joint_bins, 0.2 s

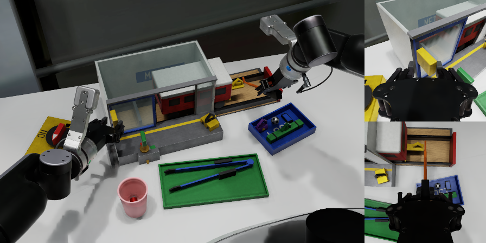R joints 88 47 -91 -87 135 45 -53, 557 -224 162, 42 4 -91, 8 -100 0, 15. L joints -62 57 87 -93 -74 7 5, 583 166 121, 76 -49 -42, -54 -84 0, 32. Camera -133 180 951, 63 -16 -76, -25 -97 0

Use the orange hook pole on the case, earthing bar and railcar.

123 121 135 125 129 124 118 0 128 128 128 128 128 128 128 121
